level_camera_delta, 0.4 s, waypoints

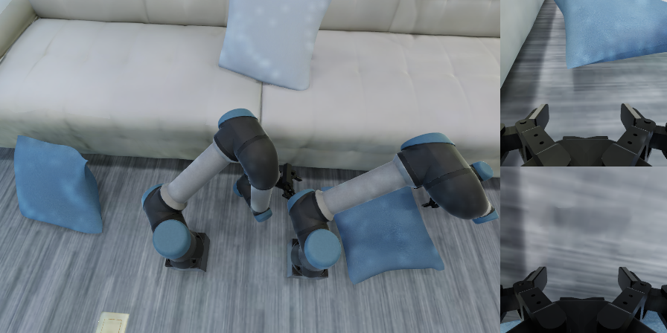R 832 1158 437, -30 95 -2, 12 2 -99, 85. L 239 1111 458, 81 58 -11, -11 -3 -99, 85. Camera 1214, 0 89 46, 100 0 0

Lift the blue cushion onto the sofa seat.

R573457370509538505500 L504513496500500500500
